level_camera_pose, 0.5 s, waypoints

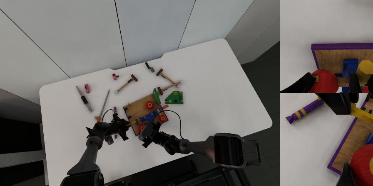R 24 858 62, -57 72 40, 57 -1 82, 58. L -66 841 85, 45 87 20, -44 2 90, 14. Camera 916, 0 95 31, 100 0 0
R506714265443572540557499582058 L484710271545587520456502590014

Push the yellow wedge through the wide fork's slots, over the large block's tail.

R506714265444573539556499583016 L487711273544588521456501590000
